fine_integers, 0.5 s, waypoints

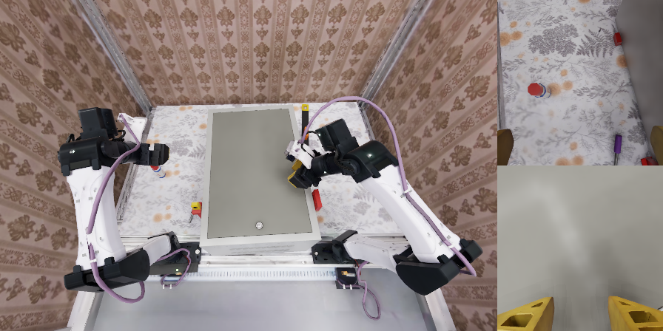R 198 -118 262, 22 57 -79, 91 -42 -5, 36. L 258 330 306, 58 -8 -81, -13 -99 0, 92. Camera -108 3 845, 50 3 -87, 0 -100 -3
19837,-11814,26165,-22473,-14097,-7239,3599,25850,32986,30554,29463,-1946,9493,9167

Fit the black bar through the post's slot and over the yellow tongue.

29604,-15824,26928,-24935,-11158,-8715,3574,25852,32963,30548,29460,-1949,9487,9257
